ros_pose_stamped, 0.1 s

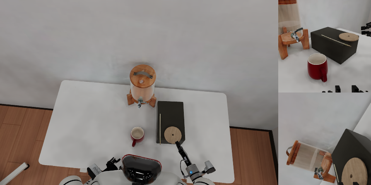R 253 -221 171, 90 37 -24, -7 -42 -90, 22. L 149 102 157, 60 -61 -51, -71 -70 0, 27. Camera -12 -7 1361, 44 1 -90, 1 -100 0
right_pose: {position: {x: 0.2528, y: -0.2208, z: 0.1714}, orientation: {x: -0.723, y: 0.309, z: -0.433, w: 0.440}}
right_gripper: {position: 0.0221}
left_pose: {position: {x: 0.1491, y: 0.1015, z: 0.1569}, orientation: {x: 0.802, y: -0.337, z: 0.455, w: 0.190}}
left_gripper: {position: 0.0275}

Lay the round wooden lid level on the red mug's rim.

right_pose: {position: {x: 0.2397, y: -0.2234, z: 0.1621}, orientation: {x: -0.673, y: 0.359, z: -0.429, w: 0.484}}
right_gripper: {position: 0.0218}
left_pose: {position: {x: 0.1491, y: 0.1014, z: 0.1571}, orientation: {x: 0.802, y: -0.337, z: 0.455, w: 0.190}}
left_gripper: {position: 0.0277}
